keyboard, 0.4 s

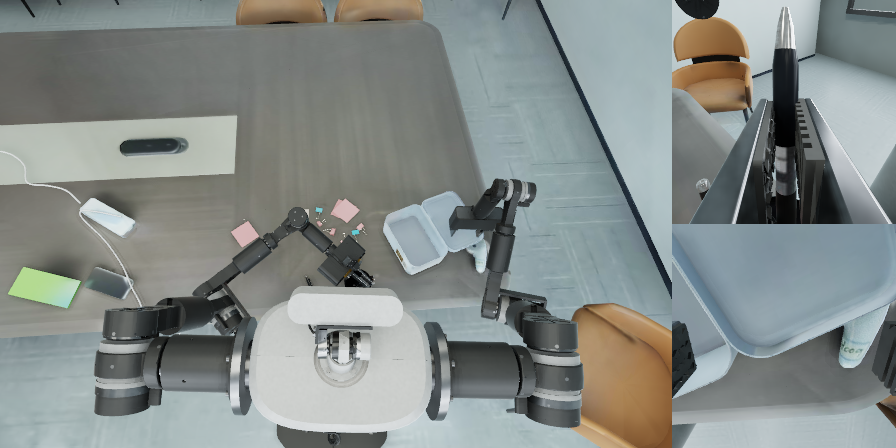R 454 1196 589, 0 100 3, 100 0 -2, 80. L 117 1176 405, 75 22 -62, -64 0 -77, 9. Camera 1345, 2 89 46, 100 -2 0

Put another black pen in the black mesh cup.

L> a5 f20 w6 x9
